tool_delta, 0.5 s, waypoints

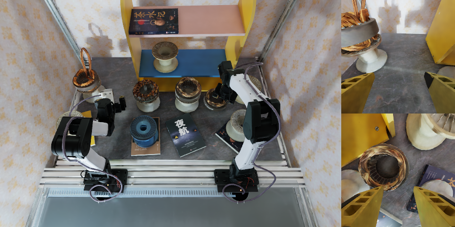R 263 843 552, 11 97 20, 88 0 -47, 56. L -327 860 568, -15 38 91, 99 1 15, 93. Camera 949, -1 87 48, 100 1 0

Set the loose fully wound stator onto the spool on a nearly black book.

R511507503494508517501 L500500500500500500500
